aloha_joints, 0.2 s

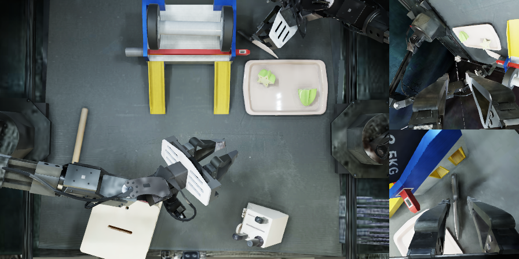R joints -57 10 34 50 34 -57, 277 -174 44, 6 53 -84, 79 -53 -29, 25. L joints -14 8 13 64 32 57, -22 -75 227, 29 -80 -53, 56 59 -59, 27. Camera -1 1 854, 3 -1 -100, 1 -100 1
[-0.242, 0.135, 0.234, 1.109, 0.564, 0.996, 0.44, -0.999, 0.169, 0.600, 0.877, 0.586, -1.002, 0.41]

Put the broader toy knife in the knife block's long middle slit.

[-0.242, 0.135, 0.234, 1.109, 0.564, 0.996, 0.46, -0.982, 0.197, 0.597, 0.904, 0.569, -1.034, 0.40]
